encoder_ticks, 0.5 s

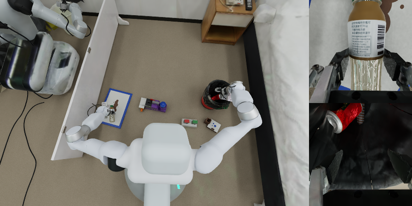R joints 38 41 -122 50 -54 29 14, 602 -554 248, 37 2 -93, 11 99 7, 75. L joints 27 -29 43 -69 -97 31 -16, 389 484 34, 20 3 -98, 19 -98 0, 53. Camera 29 30 1491, 32 1 -95, 5 -100 0
2480,2515,658,2622,1432,2382,2211,75,2360,1722,2541,1260,939,2402,1868,53

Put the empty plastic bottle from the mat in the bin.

2480,2515,658,2622,1432,2382,2211,76,2352,1770,2528,1190,911,2422,1833,12
